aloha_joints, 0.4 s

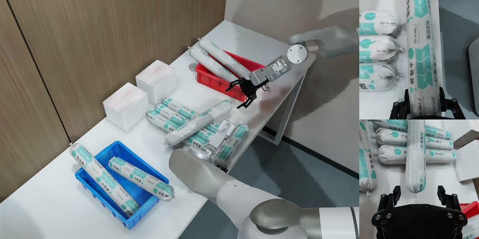R joints 76 40 -100 -67 34 4 23, 607 -133 104, 51 51 -69, 85 -19 49, 66. L joints -70 25 100 -45 -45 0 -52, 518 99 24, 6 -62 -78, -100 -8 -1, 41. Camera 243 628 919, 42 -51 -75, -78 -63 -1
[-1.216, 0.433, 1.748, -0.791, -0.783, -0.008, -0.914, 0.58, 1.325, 0.700, -1.751, -1.163, 0.599, 0.066, 0.393, 0.93]

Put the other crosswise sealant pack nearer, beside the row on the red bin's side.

[-1.233, 0.480, 1.738, -0.868, -0.788, 0.018, -0.908, 0.00, 1.325, 0.700, -1.751, -1.163, 0.599, 0.066, 0.393, 0.91]
